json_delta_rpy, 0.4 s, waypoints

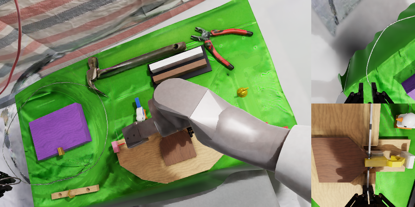R 352 -67 39, 1 -1 -100, 100 3 0, 2. L 337 483 56, -1 0 -100, 75 -67 -1, 15. Camera 278 -105 713, 21 16 -96, -29 -93 -22

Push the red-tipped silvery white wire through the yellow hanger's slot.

{"right": {"position": {"x": -1.2, "y": 2.1, "z": 0.0}, "rotation": {"roll": 0.2, "pitch": -0.1, "yaw": 0.0}, "grip": 0.25}, "left": {"position": {"x": 0.2, "y": -0.2, "z": 0.0}, "rotation": {"roll": 0.0, "pitch": 0.1, "yaw": 0.0}, "grip": 0.21}}
